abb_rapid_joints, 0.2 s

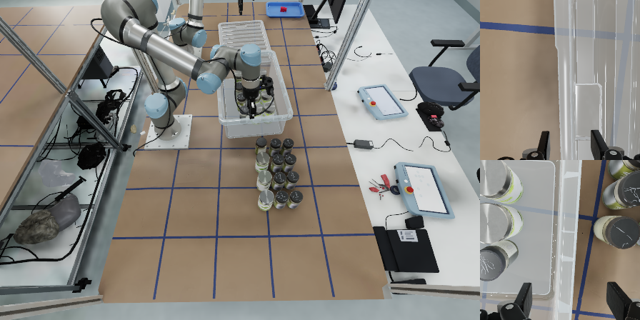R joints 67 -94 111 -109 -89 -31, 472 -424 228, 2 1 -100, 14 -99 0, 74. L joints -33 -113 -100 -58 90 51, 432 801 97, 0 -1 -100, 9 -100 1, 44. Camera 427 -1133 997, -1 50 -87, 100 -1 -2
T_ROB_R: MoveAbsJ [66.9,-93.9,110.9,-108.9,-88.7,-30.7], vmax, fine, tool0;
T_ROB_R: g_MoveTo 73.9;
T_ROB_L: MoveAbsJ [-32.8,-113.0,-99.7,-57.5,89.6,51.3], vmax, fine, tool0;
T_ROB_L: g_MoveTo 43.6;

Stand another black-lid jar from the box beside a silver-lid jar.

T_ROB_R: MoveAbsJ [81.2,-96.3,112.7,-107.8,-89.6,-16.1], vmax, fine, tool0;
T_ROB_R: g_MoveTo 73.7;
T_ROB_L: g_MoveTo 44.3;
